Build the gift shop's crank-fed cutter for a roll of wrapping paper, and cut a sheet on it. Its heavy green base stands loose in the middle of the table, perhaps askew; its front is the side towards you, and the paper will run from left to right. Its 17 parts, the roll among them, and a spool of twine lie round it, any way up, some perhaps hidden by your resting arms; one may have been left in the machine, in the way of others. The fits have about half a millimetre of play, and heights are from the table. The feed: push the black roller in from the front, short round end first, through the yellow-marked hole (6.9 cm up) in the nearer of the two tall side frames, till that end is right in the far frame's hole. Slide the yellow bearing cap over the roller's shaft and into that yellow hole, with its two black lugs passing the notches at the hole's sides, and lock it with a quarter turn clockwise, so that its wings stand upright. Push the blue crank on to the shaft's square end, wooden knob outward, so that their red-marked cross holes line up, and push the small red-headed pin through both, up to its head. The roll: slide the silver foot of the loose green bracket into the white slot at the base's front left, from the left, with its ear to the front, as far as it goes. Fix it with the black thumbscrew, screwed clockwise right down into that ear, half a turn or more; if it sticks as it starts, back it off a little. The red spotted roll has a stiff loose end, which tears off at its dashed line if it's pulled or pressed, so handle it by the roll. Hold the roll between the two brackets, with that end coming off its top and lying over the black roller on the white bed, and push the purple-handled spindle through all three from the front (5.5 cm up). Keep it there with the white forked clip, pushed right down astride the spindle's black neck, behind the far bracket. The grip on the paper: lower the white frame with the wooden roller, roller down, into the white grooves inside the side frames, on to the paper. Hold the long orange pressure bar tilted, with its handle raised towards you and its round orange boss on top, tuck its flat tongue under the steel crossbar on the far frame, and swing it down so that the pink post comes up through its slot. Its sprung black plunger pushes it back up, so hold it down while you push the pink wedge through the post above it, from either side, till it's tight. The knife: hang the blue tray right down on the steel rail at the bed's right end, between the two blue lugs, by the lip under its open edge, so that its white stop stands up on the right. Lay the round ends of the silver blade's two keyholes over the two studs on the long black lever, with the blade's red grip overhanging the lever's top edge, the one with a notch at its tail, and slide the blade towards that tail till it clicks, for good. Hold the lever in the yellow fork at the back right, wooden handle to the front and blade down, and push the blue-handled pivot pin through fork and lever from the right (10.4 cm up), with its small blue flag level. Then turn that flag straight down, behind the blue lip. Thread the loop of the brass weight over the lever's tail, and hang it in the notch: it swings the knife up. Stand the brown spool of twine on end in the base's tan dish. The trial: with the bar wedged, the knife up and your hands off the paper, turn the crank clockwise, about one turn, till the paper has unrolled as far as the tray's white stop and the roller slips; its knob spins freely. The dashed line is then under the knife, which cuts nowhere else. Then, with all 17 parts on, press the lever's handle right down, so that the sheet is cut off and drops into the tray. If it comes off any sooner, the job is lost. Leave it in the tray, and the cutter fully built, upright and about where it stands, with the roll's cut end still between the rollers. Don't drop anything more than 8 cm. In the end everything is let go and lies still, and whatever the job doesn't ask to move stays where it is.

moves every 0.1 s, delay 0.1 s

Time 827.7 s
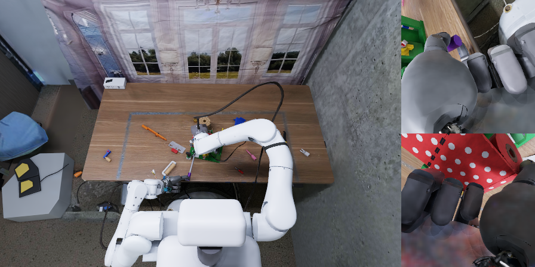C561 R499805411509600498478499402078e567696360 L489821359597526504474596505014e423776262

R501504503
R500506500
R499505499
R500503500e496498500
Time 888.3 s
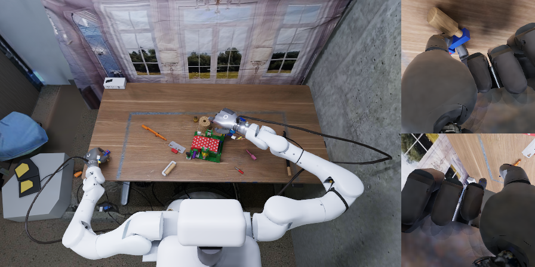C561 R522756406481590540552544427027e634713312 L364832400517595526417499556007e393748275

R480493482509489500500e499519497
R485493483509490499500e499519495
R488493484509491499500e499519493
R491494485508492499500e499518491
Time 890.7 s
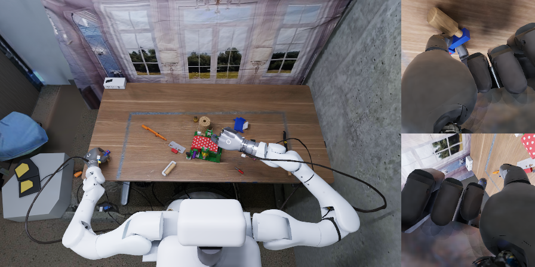C561 R528753387484567572581551471027e635733289 L364832400517595526418499557007e392747274

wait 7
R491498498500500500505 L500494499
R483497495500500500505 L500487499
R471496493500499500507e493514521 L507467501501502498496
R464496493500499499505e488524530 L515448504502504496496
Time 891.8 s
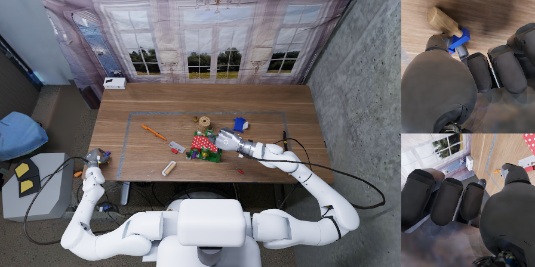C561 R524753386485568572580551469032e634734292 L366831398519595524418502557007e392746273

R467497498 L534441507503508493496
R475500504 L549444507504510490496
R488502505 L560451505504511488496
R495500502 L562455505504511488496
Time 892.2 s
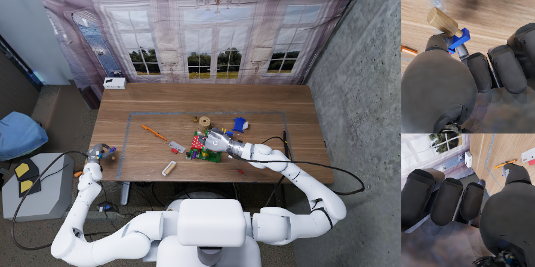C561 R513753386484568572581550471034e630741301 L381813398533592522425512565007e389738266

R500499502 L564459504504511488496
L565460504504510488496
L567463504503510488496
L567465504503510489496
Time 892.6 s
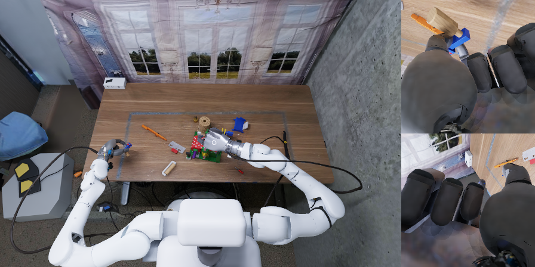C561 R513753386484567572581551471034e630741302 L408800397553583517438523575007e390737262

L567466504503510489496
L568466504503510488496e502510507
L569469503503510488496e502512511
L569469504504510488496
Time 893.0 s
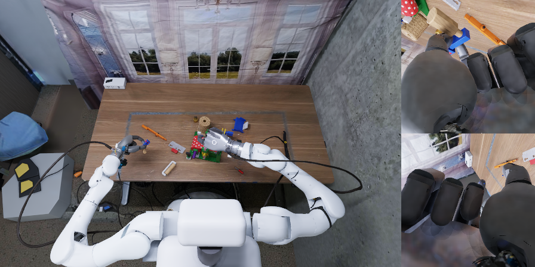C561 R513753386484567572581550471034e630741302 L435789396568573510454532583007e390739264

L569470503503510488496
L570471503503510489496
L570472503503511489496
L570473502503511488496
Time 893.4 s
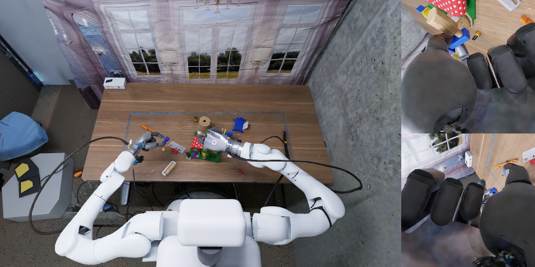C561 R513753386484567572581551471034e630741302 L463779396581559501472537589007e391743271

L570473503503511487496e506517533
L571474502503511487496e510522535
L569475502503510487496
L565476501503510487496
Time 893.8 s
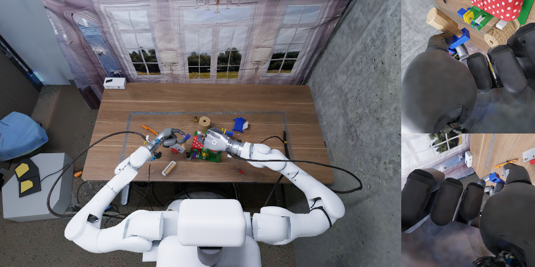C561 R513753386484567572581551471034e630741302 L490771395589544489493539592007e393749283

L550481501502508490496
L536486503502506493496
L516492505502502497496
L504495505
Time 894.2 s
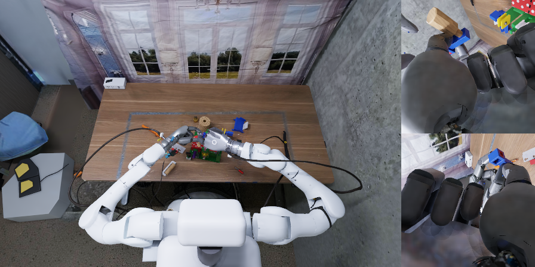C561 R513753386484567572581551471034e630741302 L509765394592532479507538592007e399757292

L498497505
L497497505
L497497505
L497496505
L497496505
L497496505
L497496505
L497496505
L498497504
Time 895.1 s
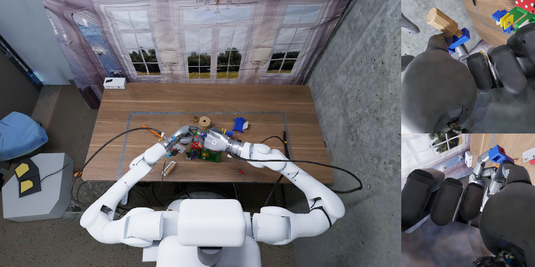C561 R513753386484567572581551471034e630741302 L510765394592532479508537593007e400758293

L498498502
hold
hold
hold
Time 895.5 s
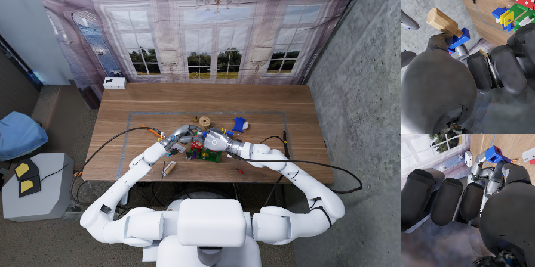C561 R513753386484567572581551471034e630742302 L509764395593532480507536593007e400758294

hold
R499503503
R498507507498501500500
R497511511498502499500
R497512512498501499500
R497509508
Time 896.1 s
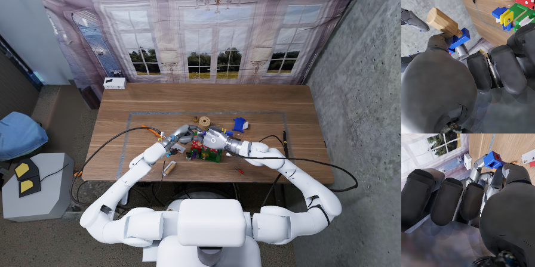C561 R512756390486569571581550468035e628744304 L509764395593532480507536593007e400758293

R498507507
R497507506
R498507506
R498506505
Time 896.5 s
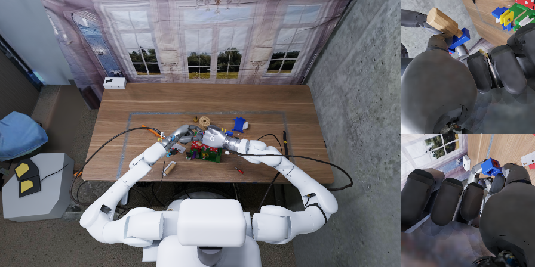C561 R511759393486570570581549468035e626746306 L509764395593532480507536593007e400758293

R499504503
R499504503
R499505504
R499505504
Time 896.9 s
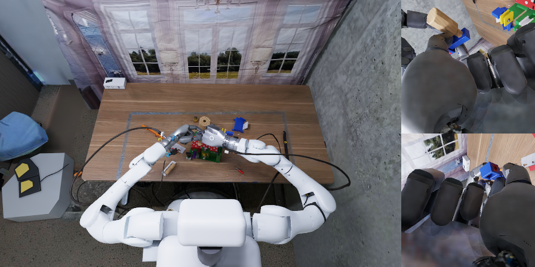C561 R511761394486570570581549468035e625747307 L509764395593532480507536593007e400758293

R499503502500500499464
R499501500500500499464
R500501500500500499485
R500501499500500499485
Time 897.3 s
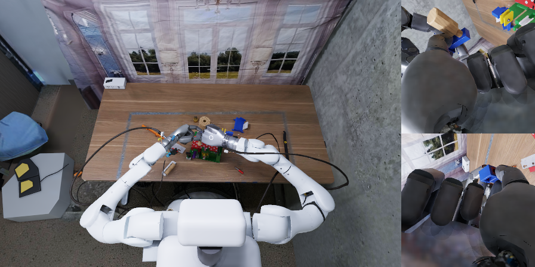C561 R511761395486570570581549467018e625747308 L509764395593532481507536593007e400758293

R500501499500500500485
hold
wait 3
L501500500500500500515
L501500500500500500515
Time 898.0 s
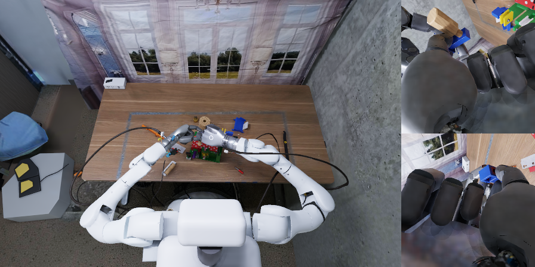C561 R511761395486570570581549467018e625748308 L509764395593532480507536593007e400758293

L500500500500500500510
hold
hold
hold
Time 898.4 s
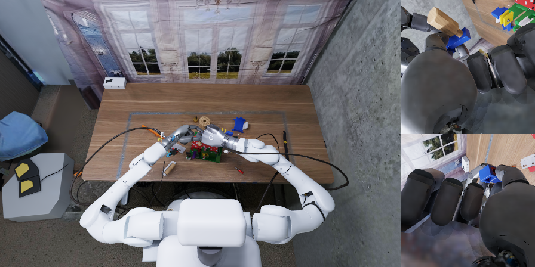C561 R511762395486570570581549467018e625748308 L509764395593532480507536593017e399757293

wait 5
L493498502
L486495503
L468492507500499501500
L456490509499499502500
R499512493503501500490 L438499509498497511505
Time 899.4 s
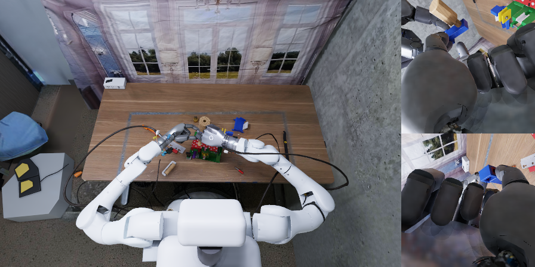C561 R511762395486570570581549467018e625748307 L502761396592532479508537593017e396753291

R498523486505501501490 L427509506496495520505
R494545472506501502490 L425521502495493525505
R494558466508502502490 L428527499495493526500
R492570458506501503490 L432536495494493527505
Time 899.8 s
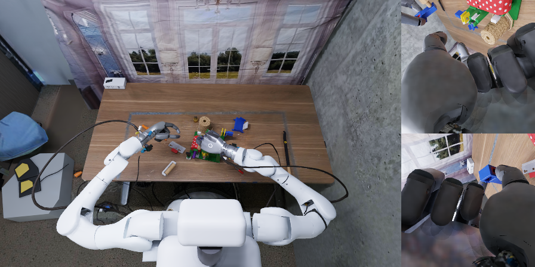C561 R510771391488560579580553472018e625752297 L475767397581555482491541591022e388738286

R492574456506501503490 L433538494494493528500e497488487
R494577461506502503490 L440539491493493528505e498492492
R494578464506502503490 L448537490493494526500
R497574477506502503490 L464529492495496520500
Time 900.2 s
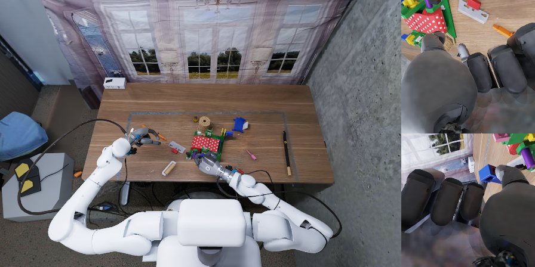C561 R508796379488547587578559479018e621761278 L449782396555582484466540585027e386731282

R499570489506502503490 L475522493496497515500
R503547507504502501490 L489512496498498508500e501504502
R505526518502501500490 L497504498e502512500
R504504518 L503501499
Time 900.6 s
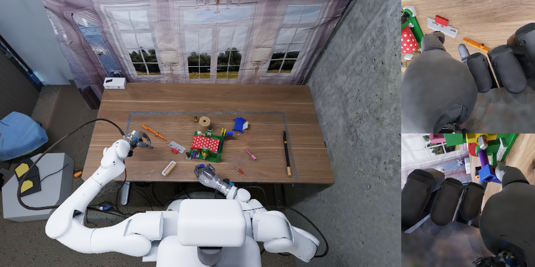C561 R508819376488540591576562482018e611769271 L439790394540590482456536582027e386728283

R502500509
hold
hold
hold
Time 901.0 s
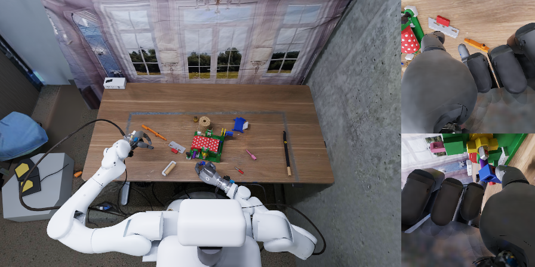C561 R509819379488539591576563483018e610771273 L440790394540590482456536582027e386729283

hold
R500500502
R501500505
R502500507499500499490
R502501508
R502499508
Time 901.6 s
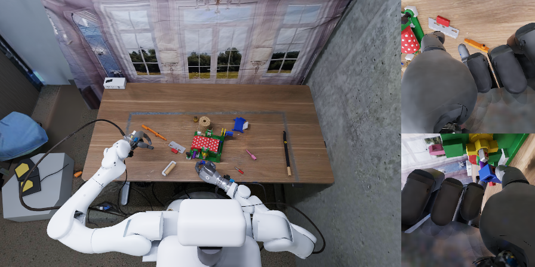C561 R509819381488540591576562483018e610771274 L440790394540590482456537582027e386729282

R502499507
R502500504
R501500502
hold
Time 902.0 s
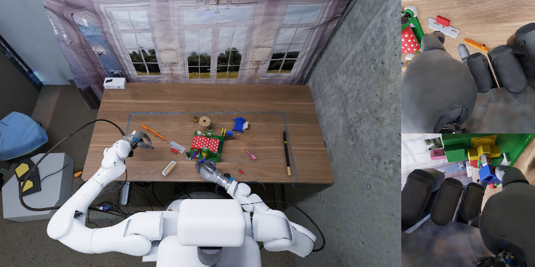C561 R509819383488540591576562483018e610771275 L440790394540590482456536582027e386729282

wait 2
R501501501
R502500502499500499490
R502500502
R501499503
R501499503
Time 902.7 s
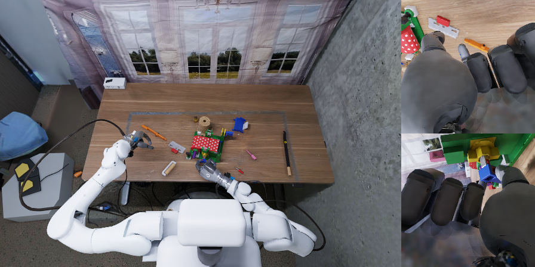C561 R510819383489541591577561482018e610771276 L440790394540590482456536582027e386729282

R501500503
R501501503
R501501503
R501500505
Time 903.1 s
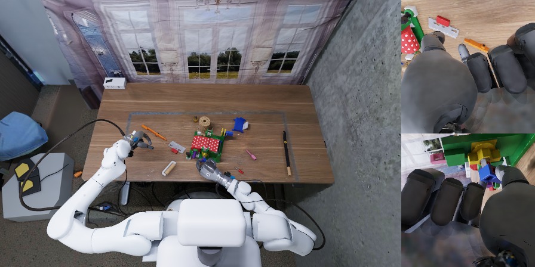C561 R510819384489540591577561482018e610771276 L440790394540590482456536582027e386729282

R501500506
R502500508
R502500507
R502500507
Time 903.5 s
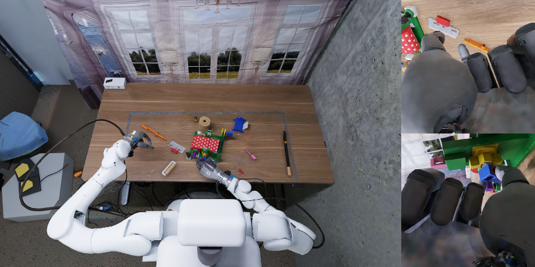C561 R511819387489541591577561482018e610771278 L440790394540590482456536582028e386729282

R502500506
R501500504
R501500502
R500500500
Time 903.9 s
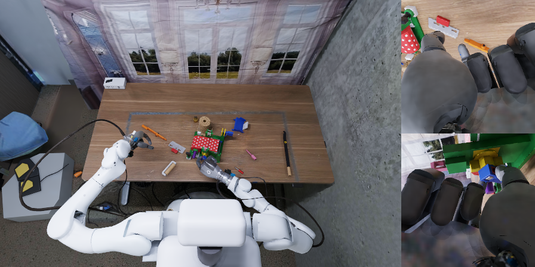C561 R511819388488541591577561482018e610771278 L440790394540590482456536582028e386729282

hold
R501500499
R501500499
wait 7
R500500500498500492490
R501500500497500485490
